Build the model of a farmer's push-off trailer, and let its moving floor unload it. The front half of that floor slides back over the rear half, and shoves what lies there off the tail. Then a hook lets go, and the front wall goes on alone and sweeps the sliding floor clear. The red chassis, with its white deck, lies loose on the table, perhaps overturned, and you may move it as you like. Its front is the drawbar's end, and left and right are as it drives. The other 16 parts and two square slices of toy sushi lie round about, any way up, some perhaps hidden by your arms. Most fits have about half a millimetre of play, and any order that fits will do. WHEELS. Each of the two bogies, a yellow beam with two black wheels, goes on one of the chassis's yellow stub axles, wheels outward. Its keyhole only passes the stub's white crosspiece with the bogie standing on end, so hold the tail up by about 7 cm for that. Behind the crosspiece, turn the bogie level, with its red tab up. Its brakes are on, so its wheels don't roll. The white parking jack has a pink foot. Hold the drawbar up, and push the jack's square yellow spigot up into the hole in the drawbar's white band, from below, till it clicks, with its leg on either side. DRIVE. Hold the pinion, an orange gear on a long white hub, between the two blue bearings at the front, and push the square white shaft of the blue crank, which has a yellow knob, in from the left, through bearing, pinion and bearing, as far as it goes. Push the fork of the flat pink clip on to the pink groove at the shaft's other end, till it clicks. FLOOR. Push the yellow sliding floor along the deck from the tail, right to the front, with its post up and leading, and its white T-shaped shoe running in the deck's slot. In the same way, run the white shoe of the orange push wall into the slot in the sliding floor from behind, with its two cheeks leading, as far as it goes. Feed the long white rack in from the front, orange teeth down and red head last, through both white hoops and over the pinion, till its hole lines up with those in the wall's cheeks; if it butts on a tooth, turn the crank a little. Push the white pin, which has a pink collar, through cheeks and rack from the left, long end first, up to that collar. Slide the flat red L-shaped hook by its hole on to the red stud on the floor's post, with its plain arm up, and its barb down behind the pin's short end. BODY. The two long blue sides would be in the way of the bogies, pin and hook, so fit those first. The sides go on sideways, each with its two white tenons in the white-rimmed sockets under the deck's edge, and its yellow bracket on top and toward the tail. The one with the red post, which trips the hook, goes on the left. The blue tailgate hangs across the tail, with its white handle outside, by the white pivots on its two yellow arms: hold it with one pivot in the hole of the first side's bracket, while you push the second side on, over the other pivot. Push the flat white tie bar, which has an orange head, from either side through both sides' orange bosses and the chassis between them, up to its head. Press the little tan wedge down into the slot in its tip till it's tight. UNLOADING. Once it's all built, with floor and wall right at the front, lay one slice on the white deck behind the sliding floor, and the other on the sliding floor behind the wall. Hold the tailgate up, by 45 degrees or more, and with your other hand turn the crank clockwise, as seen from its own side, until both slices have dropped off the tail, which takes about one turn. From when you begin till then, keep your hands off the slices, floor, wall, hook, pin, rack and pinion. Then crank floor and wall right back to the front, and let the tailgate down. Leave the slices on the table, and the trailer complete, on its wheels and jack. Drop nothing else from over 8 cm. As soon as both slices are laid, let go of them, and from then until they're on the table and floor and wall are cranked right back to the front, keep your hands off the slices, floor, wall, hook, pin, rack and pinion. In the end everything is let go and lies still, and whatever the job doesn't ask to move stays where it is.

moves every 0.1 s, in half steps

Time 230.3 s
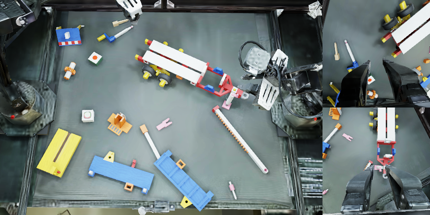C569 R554690342448579532539488591022 L475716411519598489548481415024

R500490500491474501500 L429558540492480526500
R500488500491472501500 L430562539494480525500
R500488500489470502500 L434566534494480525500
R497488499489474502500 L443560529494482522500
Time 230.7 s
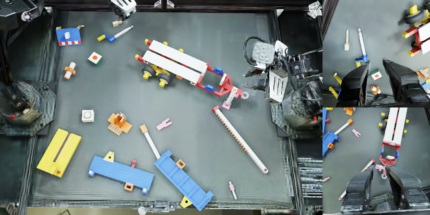C569 R556688342443580518521493598022 L465724417509599488560485421024

R497488499489476502500 L456556519496488516500
R496490498489476502500 L467552511496492512500
R495486499490480503500 L473550509496494509500
R492486498490484503500 L475546505496494509500
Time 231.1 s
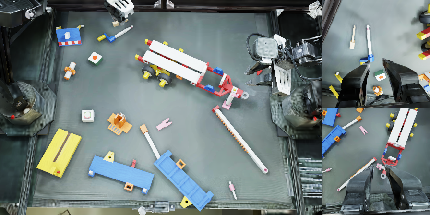C569 R557687343442581506506497600022 L462730419504599487563487424024

R491488496492492502500 L480534505498494508500
R487488498493498504500 L482530501497496507500
R486490497 L485532498497498507500
R487492498 L486534497497498507500
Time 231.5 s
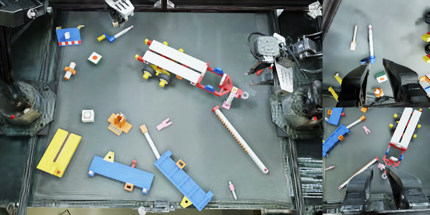C569 R557686342441581502503499600022 L461732420503599487564488424024

R487492501 L485534498
R487492501 L487532498
R489494502 L486532497
R493496500 L486528497
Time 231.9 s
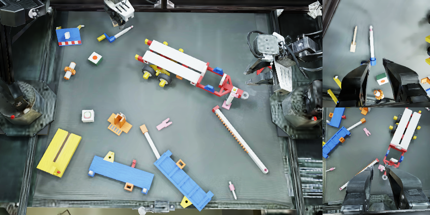C569 R556685342440580502503500600022 L461735420503599487564488424024

R496498500 L486522497
L486520497
L486518499
L487518498
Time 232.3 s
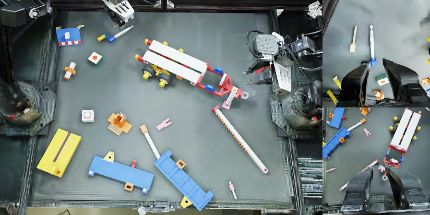C569 R556685342440580502503500600022 L460736419502599487564488424024

L490512499
L493506500
L496506500
L498504501
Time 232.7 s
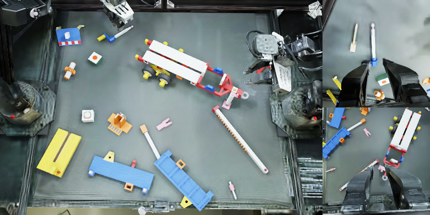C569 R556685342440580502503500600022 L459737419501599486565489425024

hold
hold
hold
L500506500
L497512499
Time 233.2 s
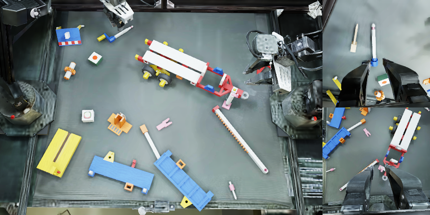C569 R556685342440580502503500600022 L459738419501599486565489425024

L497512499499502498500
L497514499
L496514500
L497516499
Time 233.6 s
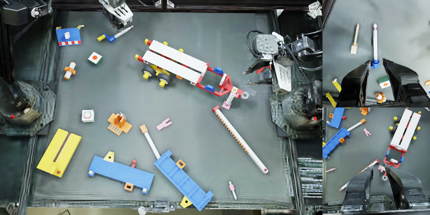C569 R556685342440580502503500600022 L459740420501599486565489425024

L497516499
L501516497
L501514497
L501514497
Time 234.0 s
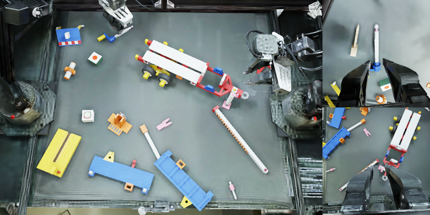C569 R556685342440580502503500600022 L458743420501599486565489425024

L500516496
L501514497
L502514496
L502514496
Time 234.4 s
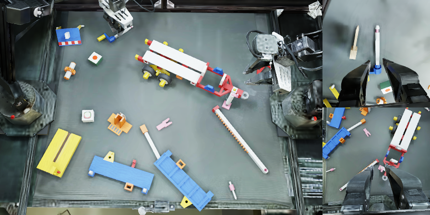C569 R556685342440580502503500600022 L458746419501599486565489425024

L501514495
L501516495
L502516496
L503514498
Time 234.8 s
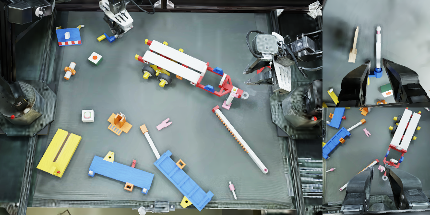C569 R556685342440580502503500600022 L458748419501599486565489425024

L502508496
L500500500500500500500
hold
L500498500
L500496500
L499494498
L500494500
L500490500
